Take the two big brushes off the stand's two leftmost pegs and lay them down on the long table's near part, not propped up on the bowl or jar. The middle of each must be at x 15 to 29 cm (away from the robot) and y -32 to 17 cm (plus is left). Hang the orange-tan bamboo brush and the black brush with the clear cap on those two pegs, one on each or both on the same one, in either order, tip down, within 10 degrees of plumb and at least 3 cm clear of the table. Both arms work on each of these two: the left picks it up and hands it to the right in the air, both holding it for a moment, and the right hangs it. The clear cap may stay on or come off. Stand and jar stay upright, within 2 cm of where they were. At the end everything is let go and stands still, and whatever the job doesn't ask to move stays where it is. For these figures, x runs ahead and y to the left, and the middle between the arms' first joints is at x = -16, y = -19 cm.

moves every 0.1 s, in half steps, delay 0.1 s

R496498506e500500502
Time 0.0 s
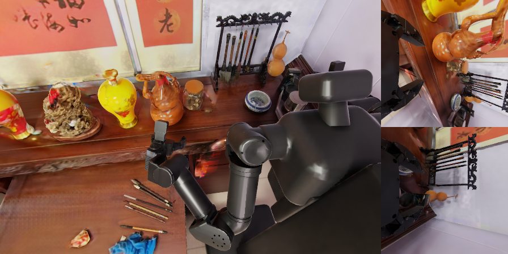C555 R639671458478529593597501523103e663697336 L478704385522557579597498475103e527685281

R482494519504498502500e495500512
R461488537508496505500e490500521
R440486553509496507500e487500533
R417480564513494509500e484500545
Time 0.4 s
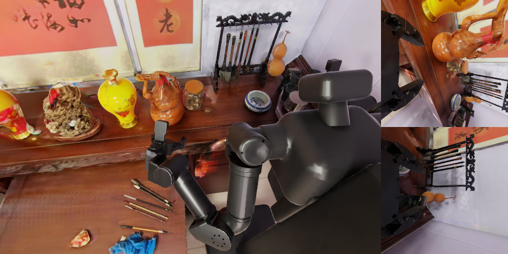C555 R633669465476524594597502524103e662697340 L478704385522557579597498475103e527685281

R396476570515492511500e480498553
R380476571515492511500e477494560
R366474568515494509500e475490566
R355476561515494509500e472486570
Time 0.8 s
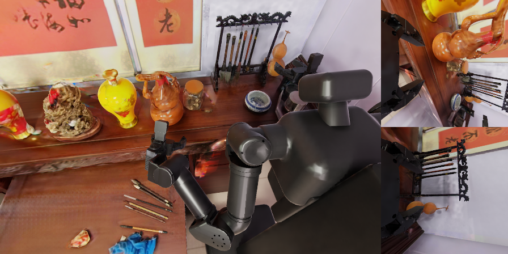C555 R611664480473511596596507527103e658696351 L478704385522557579597498475103e527685281

R348480550515492507500e472482570
R350486540516494505500e473478568
R357492529516496503500e475476566
R368500516516498501500e475472564
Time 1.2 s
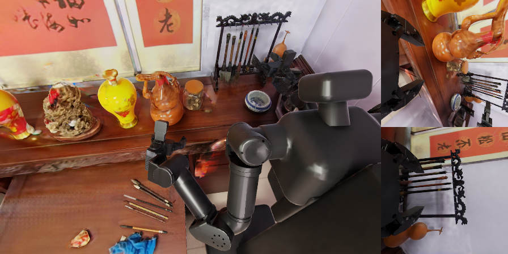C555 R580660489471497596595508530103e652691366 L478704385522557579597498475103e527685281

R385504509516500499500e477472558
R403510504516500497500e478470554
R422512500514502495500e482470549
R442514499514504495500e485472543
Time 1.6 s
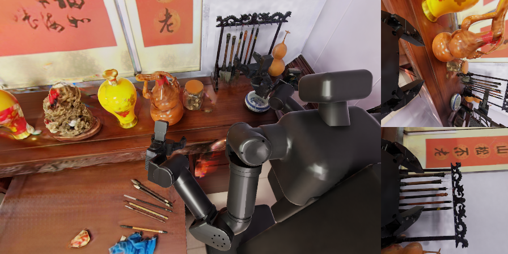C555 R564662490473488595596505528103e648686375 L478704385522557579597498475103e527685281

R458508499514504497500e485474537
R472510500510502497500e490478529
R480504498508502497500e492484519
R490502499506502496500e495490512
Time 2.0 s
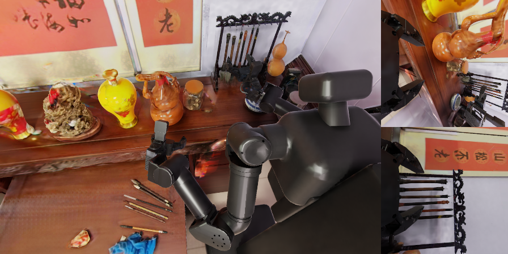C555 R558664490475480595597501525103e646682381 L478704385522557579597498475103e527685281

R494500500e498496506
hold
hold
hold
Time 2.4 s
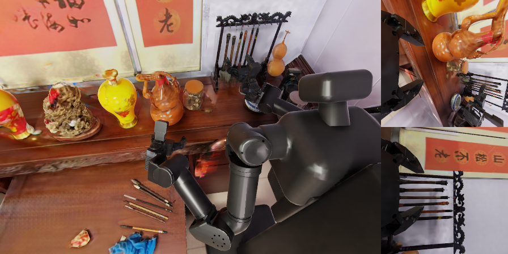C555 R558664490475479595597500525103e645681382 L478704385522557579597498475103e527685281

hold
R497500508500500500460
R497502514500500498460
R497502518500500498460
R499500518500500498460e502478526
